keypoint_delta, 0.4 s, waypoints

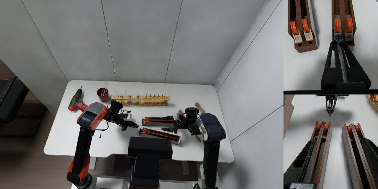R 146 928 410, -96 24 12, 12 -1 99, 64. L -20 977 412, 90 40 -20, -23 2 -97, 4. Camera 1042, 1 83 56, 100 -1 0

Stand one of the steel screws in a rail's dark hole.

R500500500500500495501500504 L510509497502496504500497495
